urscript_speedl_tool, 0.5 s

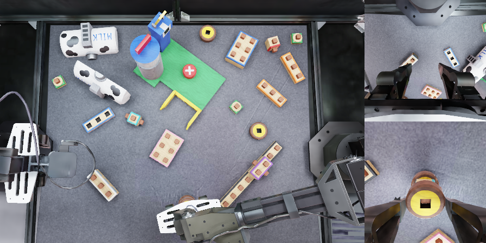R 15 773 -139, -2 100 -2, -97 -2 -24, 51. L -313 645 -11, 1 100 0, 1 0 100, 53. Camera 844, 0 99 12, 100 0 0

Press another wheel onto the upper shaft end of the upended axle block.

speedl(in_tool([-0.002, 0.002, -0.009, 0.00, 0.00, 0.00]), a=5) # right
rq_move(204) # right
speedl(in_tool([0.000, 0.000, 0.000, 0.00, 0.00, 0.00]), a=5) # left
rq_move(0) # left
